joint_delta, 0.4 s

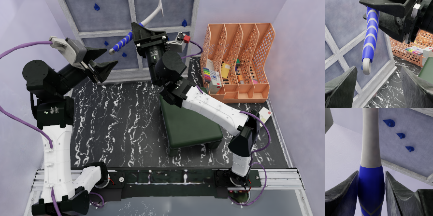R joints 57 107 110 24 41 62, 376 106 519, 92 20 34, 36 -11 -93, 28. L joints 6 57 78 -5 53 0, 280 194 495, 66 -73 15, -70 -68 -21, 50. Camera -161 32 936, 50 0 -87, -1 -100 0

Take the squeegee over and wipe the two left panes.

R500498500500500500472 L409641588516458522499
